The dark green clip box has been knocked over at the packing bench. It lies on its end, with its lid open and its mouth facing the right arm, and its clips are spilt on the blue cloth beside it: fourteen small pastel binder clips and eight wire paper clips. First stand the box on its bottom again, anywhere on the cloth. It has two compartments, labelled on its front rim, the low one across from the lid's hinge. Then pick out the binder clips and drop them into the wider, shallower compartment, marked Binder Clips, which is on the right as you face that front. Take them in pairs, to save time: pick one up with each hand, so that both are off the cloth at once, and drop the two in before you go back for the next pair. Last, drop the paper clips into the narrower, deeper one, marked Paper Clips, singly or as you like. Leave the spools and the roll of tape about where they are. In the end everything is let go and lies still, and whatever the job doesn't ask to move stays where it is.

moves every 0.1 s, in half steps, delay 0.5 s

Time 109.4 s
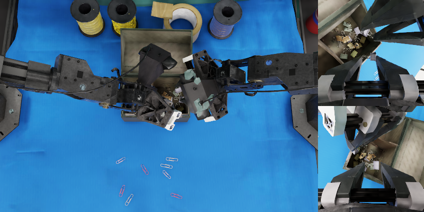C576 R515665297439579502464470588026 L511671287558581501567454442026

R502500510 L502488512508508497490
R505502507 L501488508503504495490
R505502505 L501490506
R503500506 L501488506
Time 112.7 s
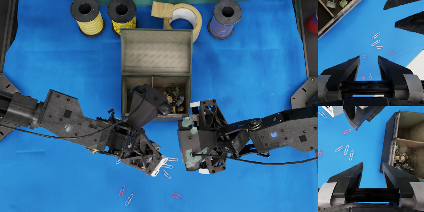C576 R516666269445583509487481597033 L497668261536593495573469440034

R494534420496514499500 L474538431494494521500
R495528434496510499500 L481534447495494519500
R496530442496512499500 L484534454496494521500
R495530450496514499500 L487534460496492521500
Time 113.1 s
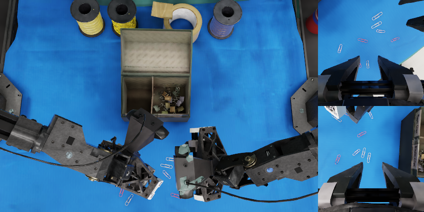C576 R515670256447584510495485599033 L492672249526596493578475443034

R495524460498510498500 L489528470497494517500
R496522466498510498500 L490526475497494519500
R495520470496514499500 L492524477496494521500
R498516478496512501500 L495520483497494519500
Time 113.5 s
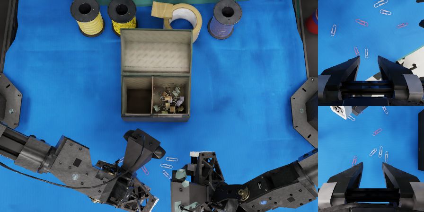C576 R515676244450586512503488599033 L488678239516598490583482447034

R498516478496512501500 L496520487497492517500
R497514480494514501500 L498520490497490517500
R497512484496512501500 L501516494498490513500
R497508484494512503500 L501516496500490510500
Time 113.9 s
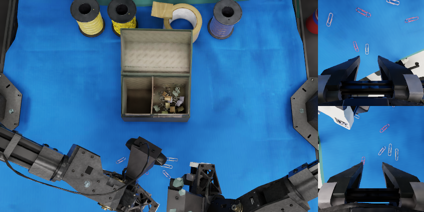C576 R515681240452587514512491599033 L486682235506599488586489450034

R498510486492514503500 L499516496499488508500
R497508484494510503500 L502512498501490506500
R496508487495510505500 L502512498501490504500
R496510487495510505500 L502512498501490504500
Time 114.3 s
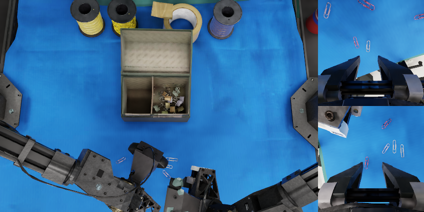C576 R515684238454588515521494598033 L485685233497599486589496454034

R498508486497506505500 L502510498501492504500
R498504488 L500510500
R500500488 L502506500
R500500490 L502504500
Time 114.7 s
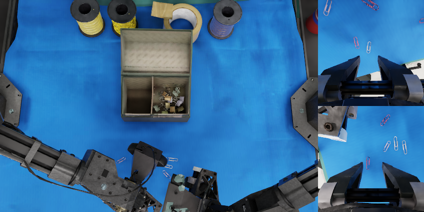C576 R515686237455588516530498595033 L484687232494599485591499458034

R500500490 L502504500
R499500492
R499498492
R499498494
